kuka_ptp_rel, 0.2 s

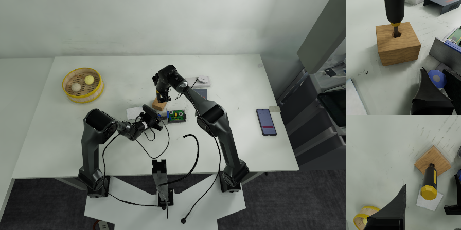R joints 37 128 -121 -1 69 109, 417 18 143, 26 19 -95, -91 -29 -31, 87. L joints -36 115 -37 6 -44 -1, 344 29 20, 65 -56 -52, -65 -76 0, 24. Camera -189 -16 972, 49 -3 -87, -3 -100 1

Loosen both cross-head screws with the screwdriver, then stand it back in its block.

R: PTP_REL {A1 0.20, A2 1.62, A3 -0.66, A4 -0.48, A5 0.63, A6 0.14}
R: GRIP(92.5)
L: GRIP(0.0)
